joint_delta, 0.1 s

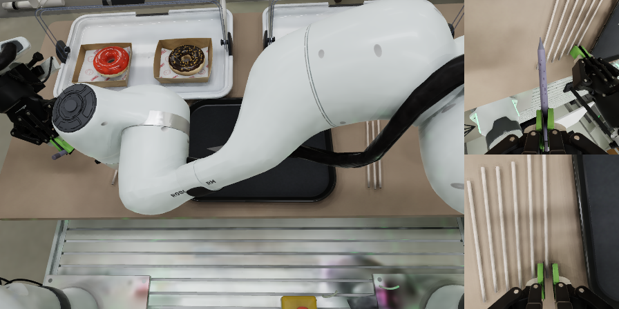R joints 38 40 38 -89 -39 120 100, 298 222 14, 17 -3 -98, -15 -99 1, 13. L joints -26 -19 39 -141 -16 94 12, 303 377 125, -46 -51 -73, 21 -86 46, 9. Camera -6 2 712, 43 6 -90, 1 -100 -7

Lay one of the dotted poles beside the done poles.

R500500500500500500500487 L500500500500500500500491
